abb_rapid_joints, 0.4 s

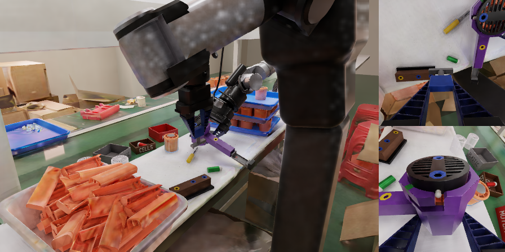R joints -42 -53 73 -105 -59 17 -122, 326 2 66, 24 77 -60, 96 -10 25, 68. L joints -35 63 -38 -140 66 92 29, 228 162 159, 6 -15 -99, -23 -96 14, 40. Camera -192 761 439, 57 -75 -34, -80 -60 -1
T_ROB_R: MoveAbsJ [-42.3,-53.4,72.5,-104.8,-59.2,16.6,-122.2], vmax, fine, tool0;
T_ROB_R: g_MoveTo 68.0;
T_ROB_L: MoveAbsJ [-34.9,62.9,-37.6,-140.2,66.3,92.3,29.4], vmax, fine, tool0;
T_ROB_L: g_MoveTo 39.9;

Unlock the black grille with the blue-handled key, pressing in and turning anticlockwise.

T_ROB_R: g_MoveTo 26.5;
T_ROB_L: MoveAbsJ [-29.6,66.3,-47.2,-139.6,57.1,91.2,32.9], vmax, fine, tool0;
T_ROB_L: g_MoveTo 0.0;
